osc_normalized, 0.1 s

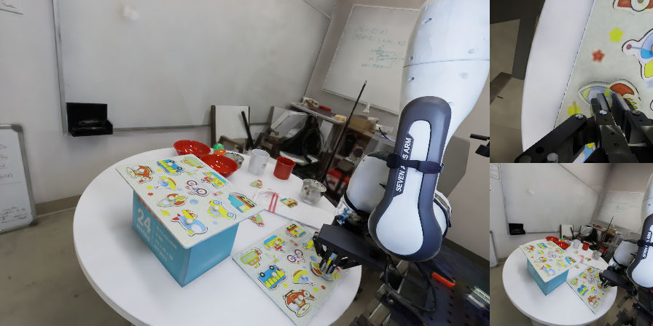R 331 -54 31, 1 -7 -100, 96 28 0, 11. Camera 254 499 485, 56 -72 -42, -69 -68 24

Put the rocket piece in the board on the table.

[0.003, -0.001, -0.003, -0.002, 0.001, -0.004, 0.99]
